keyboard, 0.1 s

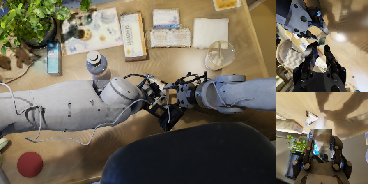R 95 973 142, -64 77 8, 4 14 -99, 55. L 53 909 135, 44 88 17, -57 43 -70, 17. Camera 1059, 0 99 16, 100 0 0

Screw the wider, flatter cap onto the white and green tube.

R> x10 L> i3 e5 j1 x5
